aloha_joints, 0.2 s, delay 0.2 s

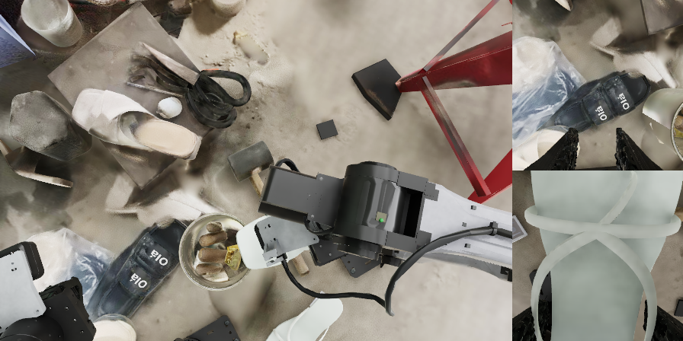R joints 46 70 73 -90 -5 -36, 112 -87 203, -4 10 -99, 99 -14 -5, 65. L joints 12 65 90 -91 8 16, 203 251 299, 42 -5 -91, -11 -99 1, 27. Camera 147 -1 782, 15 -9 -99, -49 -87 0
[0.206, 1.132, 1.570, -1.586, 0.142, 0.277, 0.29, 0.811, 1.221, 1.278, -1.579, -0.091, -0.625, 0.69]

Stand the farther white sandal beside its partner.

[0.206, 1.132, 1.570, -1.586, 0.142, 0.277, 0.30, 1.132, 1.223, 1.313, -1.529, -0.039, -0.347, 0.26]
